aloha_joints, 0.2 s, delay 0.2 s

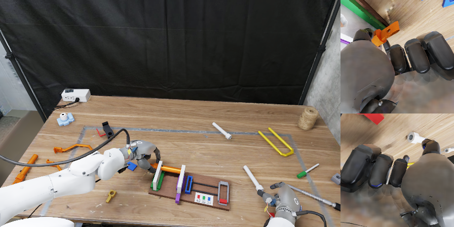R joints -88 -39 -12 -140 14 -60 -55, 402 -298 61, 48 17 -86, -34 94 -1, 41, tips -75 -138 231, -72 -188 232, -31 -138 134, -12 -143 127, 7 -146 125. L joints 27 69 61 -119 17 14 -5, 492 120 59, -3 -24 -97, 99 -13 0, 25, tips -51 154 219, -52 190 220, -18 147 127, 0 152 117, 17 159 112. Camera -65 50 836, 75 2 -66, 4 -100 1
[0.478, 1.199, 1.059, -2.075, 0.300, 0.253, -0.084, 0.26, -0.051, 0.154, 0.219, -0.052, 0.190, 0.220, -0.018, 0.147, 0.127, 0.000, 0.152, 0.117, 0.017, 0.159, 0.112, -1.536, -0.685, -0.217, -2.451, 0.247, -1.042, -0.959, 0.42, -0.075, -0.138, 0.231, -0.072, -0.188, 0.232, -0.031, -0.138, 0.134, -0.012, -0.143, 0.127, 0.007, -0.146, 0.125]

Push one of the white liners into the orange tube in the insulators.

[0.502, 1.193, 1.033, -2.072, 0.306, 0.250, -0.091, 0.00, -0.051, 0.153, 0.219, -0.052, 0.190, 0.220, -0.018, 0.147, 0.127, 0.000, 0.153, 0.117, 0.017, 0.159, 0.112, -1.500, -0.641, -0.209, -2.437, 0.222, -1.093, -0.922, 0.45, -0.075, -0.138, 0.231, -0.072, -0.188, 0.232, -0.031, -0.138, 0.134, -0.012, -0.143, 0.127, 0.007, -0.146, 0.125]
